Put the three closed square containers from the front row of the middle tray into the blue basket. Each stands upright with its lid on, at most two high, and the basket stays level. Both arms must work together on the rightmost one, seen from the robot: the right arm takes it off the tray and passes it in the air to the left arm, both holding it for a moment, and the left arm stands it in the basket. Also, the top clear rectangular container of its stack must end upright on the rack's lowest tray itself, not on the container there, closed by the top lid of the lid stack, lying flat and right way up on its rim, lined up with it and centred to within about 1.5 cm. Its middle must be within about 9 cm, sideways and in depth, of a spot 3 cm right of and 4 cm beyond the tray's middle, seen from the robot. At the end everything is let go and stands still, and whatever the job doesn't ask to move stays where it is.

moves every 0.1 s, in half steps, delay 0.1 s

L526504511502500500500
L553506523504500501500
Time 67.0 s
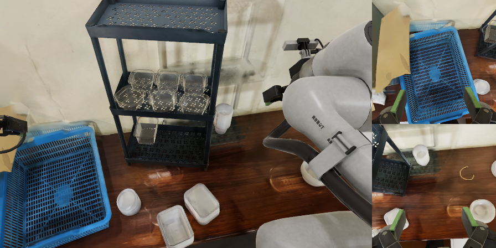C549 R570630385489587548599503516090e582588234 L391629352490586550599502517091e435588207

L579510534508500502500
L594512541510498500500
L595514544512498500500
L596514542512498500500
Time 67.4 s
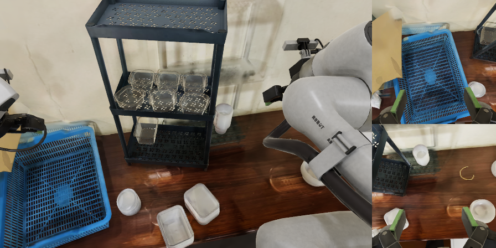C549 R570630385489587548599503516090e582588234 L400630356488585552599504516091e435588207

L596514542512496500500
L596514542513496498500
L571510533511496498500
L571512533511498498500
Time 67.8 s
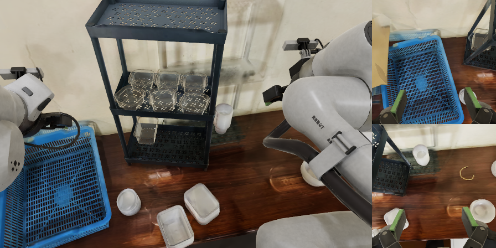C549 R570630385489587548599503516090e582588234 L413632362486582556598505517091e435587208

L577512534511498498500
L590514539511498498500
L571512531509498498500
L574512529509498498500
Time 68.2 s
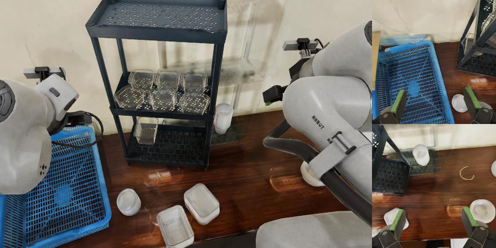C549 R570630385490587548599503516090e582588234 L424634366485579559598505518091e435585210

L580510530509498496500
L593510535511498496500
L576508528509498498500
L580506528509498498500
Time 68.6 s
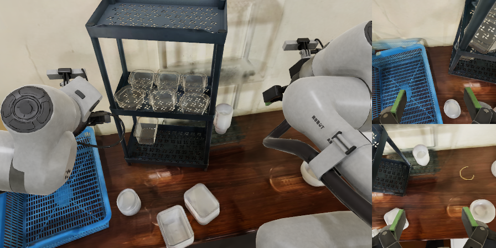C549 R570630385490587548599503516090e582588234 L434636370484577562598505518091e437583212

L584504527509498496500
L596504531509500496500
L576502526507500495500
L578502526507500495500
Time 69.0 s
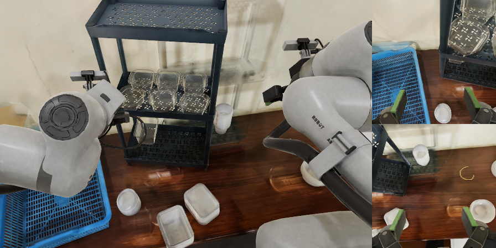C549 R570630385490587548599503516090e582588234 L446638372484574565598505518091e439582215

L582500527507500495500
L594502529509500496500
L575500525507498495500
L577500524507500495500
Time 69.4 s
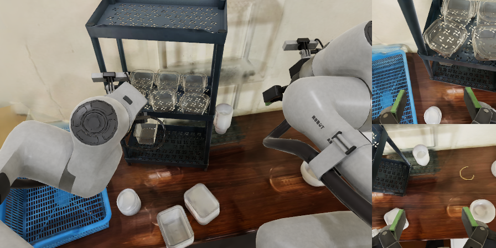C549 R570630385490587548599503516090e582588234 L457639375485572567599505516091e441580218

L583500525509500494500
L597502526509502494500
L577500522507500495500
L573500525507500495500
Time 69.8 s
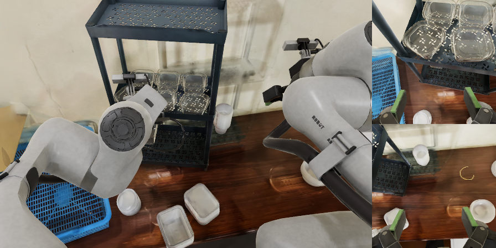C549 R570630385490587548599503516090e582588234 L468640377487570570599504515091e445579221

L565500529509500494500
L565500529509502494500
L560502528507502495500
L550500524505500495500
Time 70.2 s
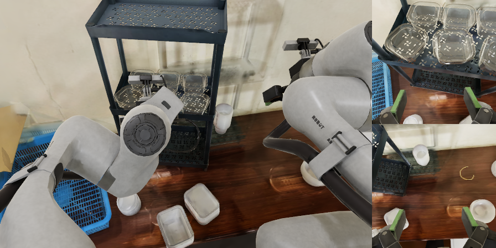C549 R570630385490587548599503516090e582588234 L476641379488568572599503514091e449579223

L540500526505500495500
L531498527507500495500
L525500527507500497500
L521500527507500497500
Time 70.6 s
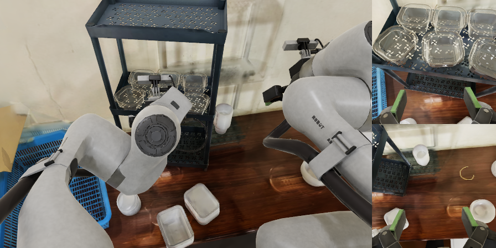C549 R570630385490587548599503516090e582588234 L482642381490566574599502512091e452578226

L521500527507500497500
L521498527507500497500
L520498524
L516496520
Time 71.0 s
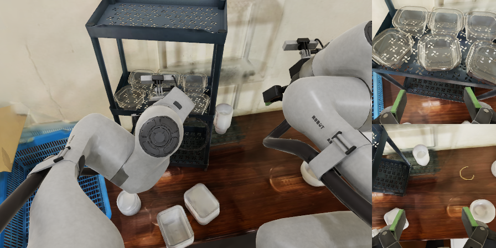C549 R570630385490587548599503516090e582588234 L484643384490565575599501512091e454578229

L513494515
L512494513
L510494510
L509494508
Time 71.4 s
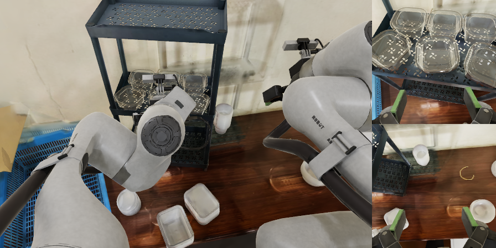C549 R570630385490587548599503516090e582588234 L484643385491565576599501512091e455578230

L505496505
L504498503
hold
hold
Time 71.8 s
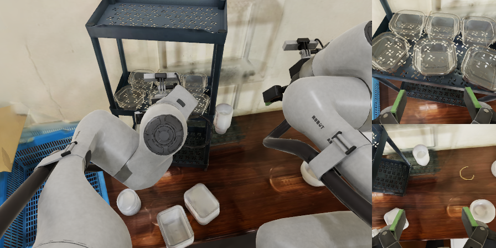C549 R570630385490587548599503516090e582588234 L485643386491564576599500512091e456578231

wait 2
L492500509498502508500
L489500516498502518500
L483500525497504526500
L482500529496504530500
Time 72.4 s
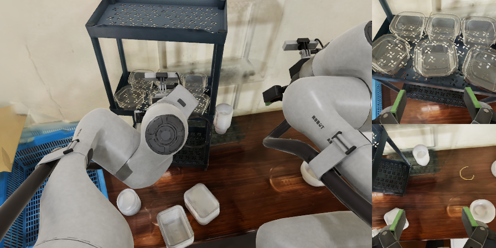C549 R570630385490587548599503516090e582588234 L485643387490563577599502512091e457578231

L482502529494504527500
L485506525493504523500
L487510522494502517500
L492514521494502511500
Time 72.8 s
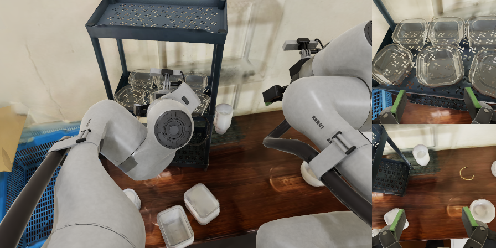C549 R570630385490587548599503516090e582588234 L483643392483562577598515510091e461579235

L495512513495500507500
L496506507495502505500
L503502505497502505500
L509500504497502505500
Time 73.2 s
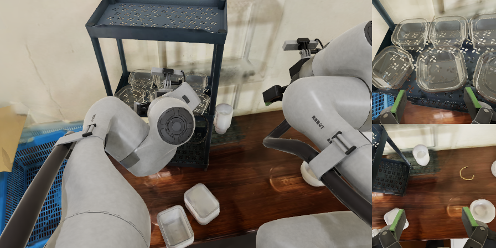C549 R570630385490587548599503516090e582588234 L482645394482562576598517510091e463578238

L513500505497502505500
L515500505
L513500507
L513500507
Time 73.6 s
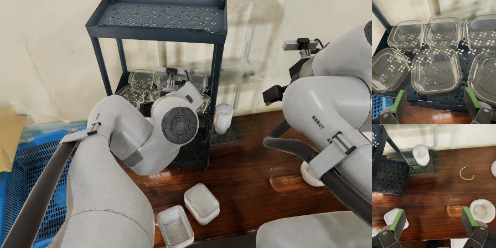C549 R570630385490587548599503516090e582588234 L484645395482562577598517509091e464579239

L507500504
hold
L496502497
L491502496
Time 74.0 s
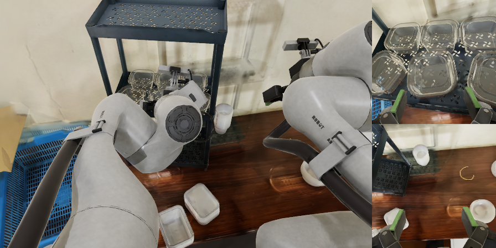C549 R570630385490587548599503516090e582588234 L486645396482562577598518508091e465579240

L491502496
L491502496
L491502496
L493502496
L495500497
L496498497
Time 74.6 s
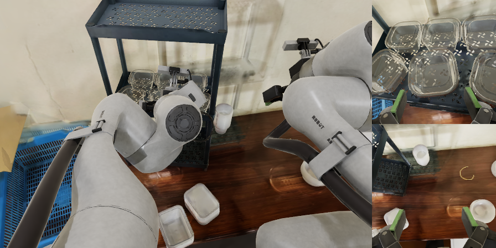C549 R570630385490587548599503516090e582588234 L485645396481562576598518509091e465579240

hold
hold
hold
hold
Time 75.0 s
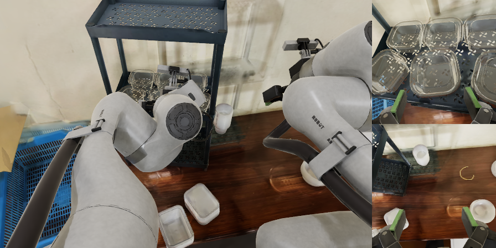C549 R570630385490587548599503516090e582588234 L485645396480563576598519509091e465579240

L503502496
L503502496
hold
hold
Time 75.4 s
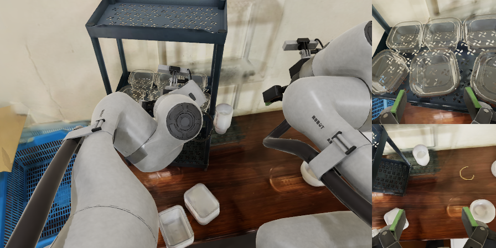C549 R570630385490587548599503516090e582588234 L485645395481563576598520509091e465579240

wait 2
L496494509500498498500
L496486518500494498500
L496486530
L496488538
L497496544
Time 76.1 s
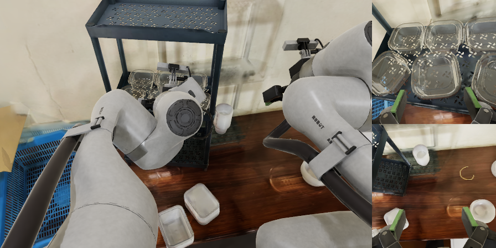C549 R570630385490587548599503516090e582588234 L484644396480563575598519510091e465578240

L499504545
L502510543
L502512541
L504508531
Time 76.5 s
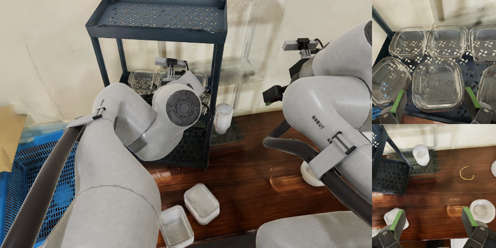C549 R570630385490587548599503516090e582588234 L483644401479564574598518512091e466578245

L505504524
L503502517
L499502514
L499502514
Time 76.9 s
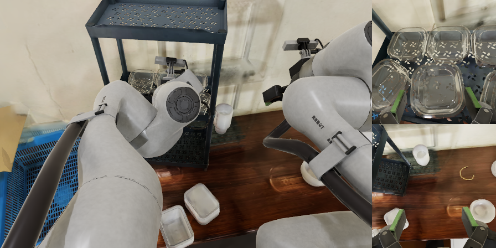C549 R570630385490587548599503516090e582588234 L482645403478564574597518513091e467577248

L499502514
L500504512504504499500
L500506512505504495500
L500508510504504493500
L496512507504502491500
L497512505502502490500
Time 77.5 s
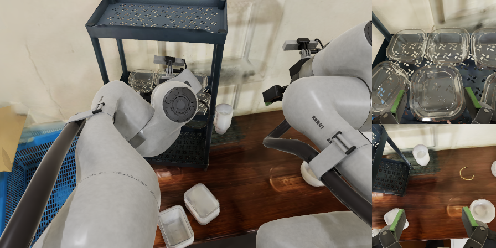C549 R570630385490587548599503516090e582588234 L483645404481564575598516511091e466577249

L497512504504500489500
L498510502503500484500
L498510502504498480500
L498510500505498476500
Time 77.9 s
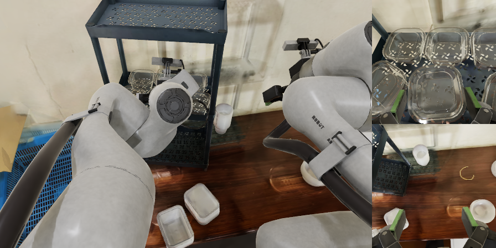C549 R570630385490587548599503516090e582588234 L483646405483564575599513510091e465576250

L503510496506498473500
L503510495504498478500
L504508493503498484500
L504504493502498488484
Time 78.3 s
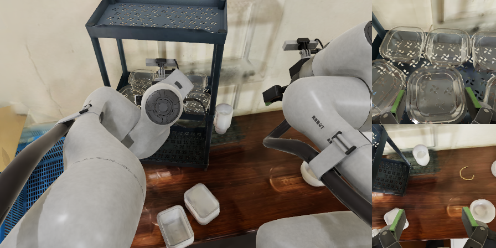C549 R570630385490587548599503516090e582588234 L482647406489564576599505510091e463574252

L504502493502496490484
L501500494502496492486
L501502494501496494488
L499502494503498495488
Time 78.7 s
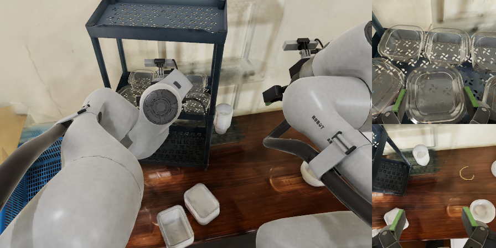C549 R570630385490587548599503516090e582588234 L483647405491565576599502510088e462573252

L499502494503498496488
L497502495
L497504495
L498504498
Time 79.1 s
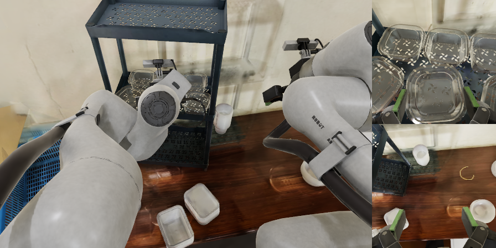C549 R570630385490587548599503516090e582588234 L483647405492564576599499511088e461573252

L498504498
L498480498
L498458498
L498436498
L498418502
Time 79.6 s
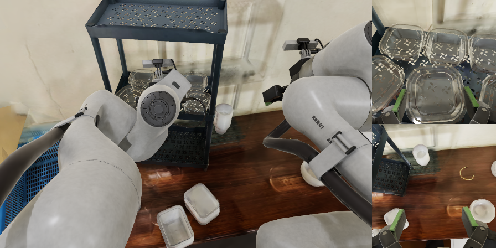C549 R570630385490587548599503516090e582588234 L483645404492564577599498512088e461573250

L499430506
L500450508
L500470510497502505490
L498480510497502505490
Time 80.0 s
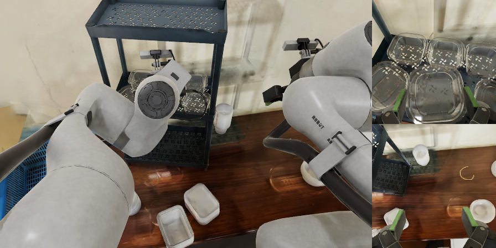C549 R570630385490587548599503516090e582588234 L483638403492563577599497513088e458572247

L498480510497502505490
L500480510499502506490
L500482510
L500488508
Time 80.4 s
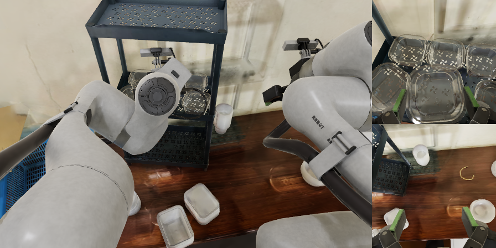C549 R570630385490587548599503516090e582588234 L483637404491564577599499512088e458572247

L499494506
L497500505
L497502504
L498504502
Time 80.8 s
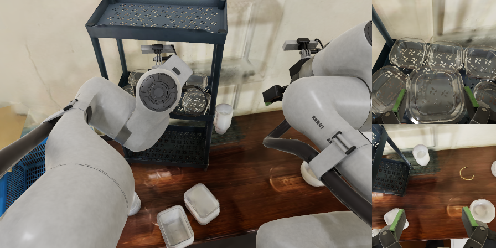C549 R570630385490587548599503516090e582588234 L483635404491564577599500512088e458572247

hold
L502504500
L504504501
hold
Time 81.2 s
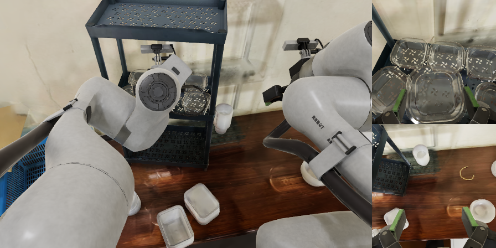C549 R570630385490587548599503516090e582588234 L482635405491564576599500512088e458572248

hold
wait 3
L501496486
L501496474
L502496462
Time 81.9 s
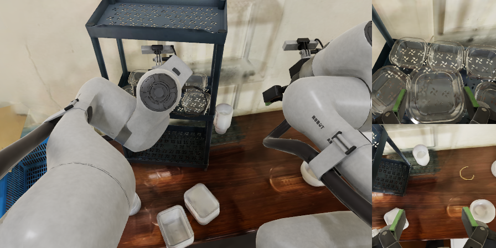C549 R570630385490587548599503516090e582588234 L483636404491564576599500512088e458572247

L498498451
L491500441
L487500434
L486500428
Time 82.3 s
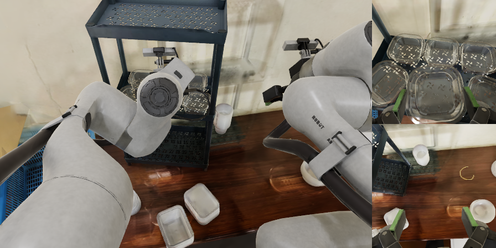C549 R570630385490587548599503516090e582588234 L485635401492564577599499511088e457573244

L485500424
L483500421
L482498419
L482498419
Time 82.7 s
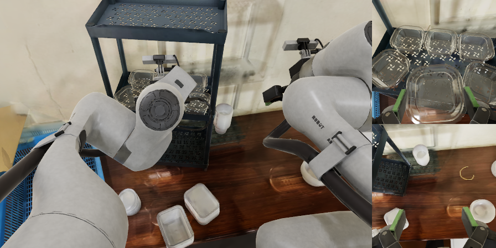C549 R570630385490587548599503516090e582588234 L485635391492564576599499511088e455575235

L482498417
L471506411500490502490
L460512404500480500490
L438528414500468500490
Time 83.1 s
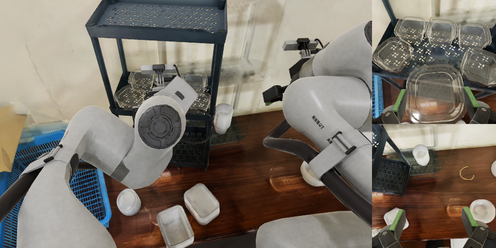C549 R570630385490587548599503516090e582588234 L485635381491565576599500512088e452580225

L420538429502462500490
L411546443504460501490
L406552459504460501490
L404556471504460501490
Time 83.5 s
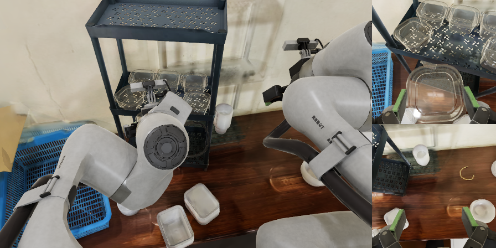C549 R570630385490587548599503516090e582588234 L477641372479566572596500528088e453587215

L400556480504460501490
L421542488504468501490
L422542491504470501490
L422544492504468501490
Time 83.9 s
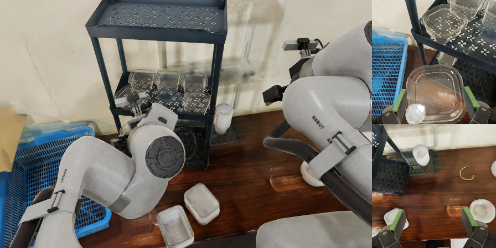C549 R570630385490587548599503516090e582588234 L466649370467566568590500544088e458592213

L414552493504464501490
L428542494504470501490
L426542493504470501490
L424544495504470501490
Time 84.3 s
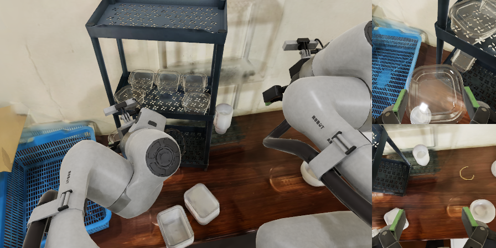C549 R570630385490587548599503516090e582588234 L457656370459566563583500555088e463594215

L416552493504466501490
L430542494504472501490
L427542496504470501490
L425542495504470501490
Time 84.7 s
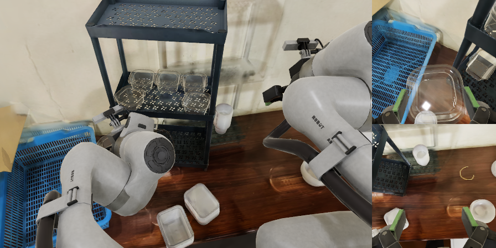C549 R570630385490587548599503516090e582588234 L446663370450566556574500567088e469595219

L417550496504466501490
L432540494504472501490
L432542494504472501490
L430544492504472499490
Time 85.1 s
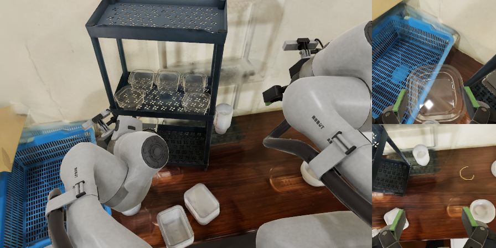C549 R570630385490587548599503516090e582588234 L436670371441565548563500577088e475597226

L424550491502468498490
L438540494502476498490
L436540491502476498490e531508547
L435542491503474496490e531508551
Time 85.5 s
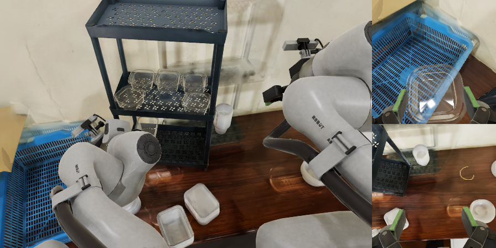C549 R570630385490587548599503516090e582588234 L424676370434564538550500587088e482599234

L427546489504472499490
L442534493504478499490
L438530492504478501490
L437530489504478499490
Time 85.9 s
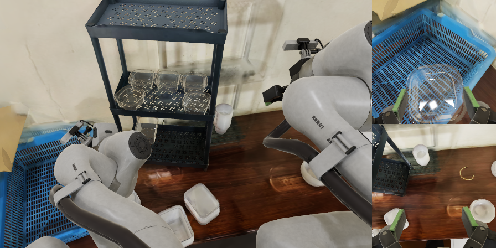C549 R570630385490587548599503516090e582588234 L414682368430565530539501592088e486600241

L427536485504474499490
L443530491504480499490
L440530486504480499490
L438532483504480499490
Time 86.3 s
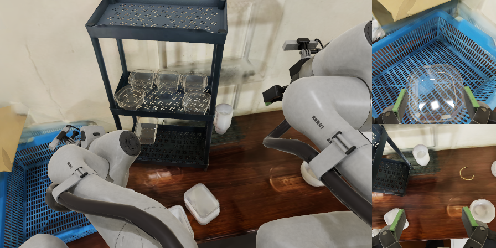C549 R570630385490587548599503516090e582588234 L402687365426564520526501597088e490601251

L431536478504478499490
L444530483504482499490
L441530480504482499490
L437532477504482499490
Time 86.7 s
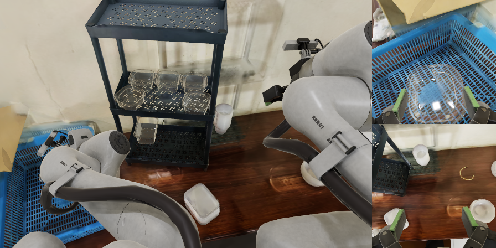C549 R570630385490587548599503516090e582588234 L393691362424563512516501599088e492602260

L432536474504480499490
L427544469504478499490
L427552469504474499490
L446544475504480499490e498514573
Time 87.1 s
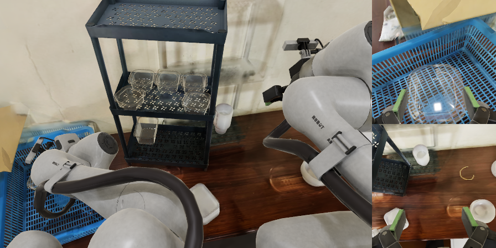C549 R570630385490587548599503516090e582588234 L381697358422563502504501600088e493604272

L466552487504482499490e499520567
L484558499506486499490
L495542505506492501490
L498540510506496501490
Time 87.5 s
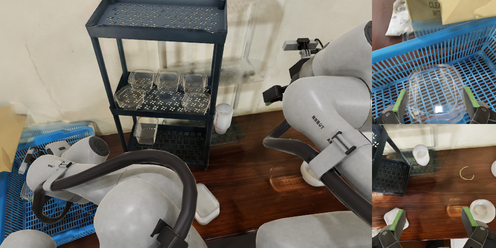C549 R570630385490587548599503516090e582588234 L375706354423564494494501600088e492606283

L498536510505500503490
L500536510505500503490
L498522510505502505490
L498516512505502505490
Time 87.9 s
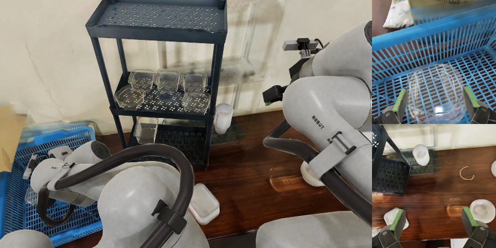C549 R570630385490587548599503516090e582588234 L375713353424565493492501600088e491607288

L495512513505502505490
L495514513505502505490
L495512513505502505490
L495512513505502505490
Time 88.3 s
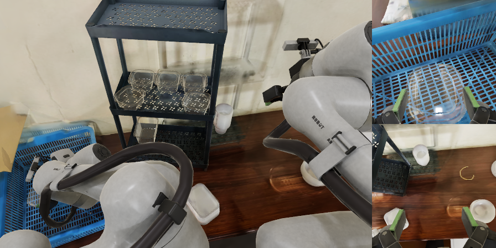C549 R570630385490587548599503516090e582588234 L375716353424565493492501600088e491608290

L495510513505502505490
L495510513505502505490e513532505
L495504513505502505490e512530500
L495498513505504507490
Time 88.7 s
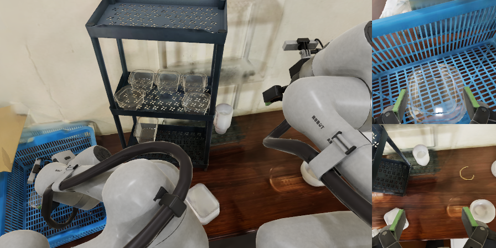C549 R570630385490587548599503516090e582588234 L375719353425565492491501600088e491610292

L493492515503506507490
L493490515503506507490
L495490513503506505490
L495490513503506505490
